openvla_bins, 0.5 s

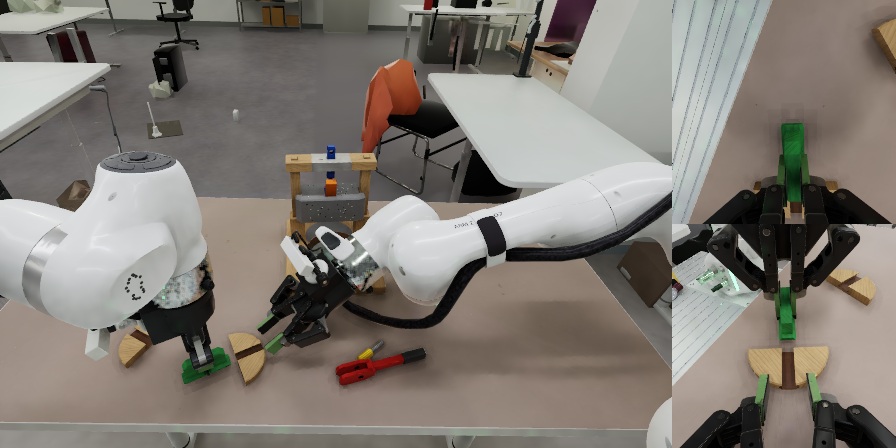R -113 190 620, -77 64 -3, -48 -54 69, 34. L -207 212 573, -3 80 60, -48 -53 69, 14. Camera 563, 3 -79 -61

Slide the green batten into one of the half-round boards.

127 134 132 128 128 128 107 131 132 133 128 128 128 1
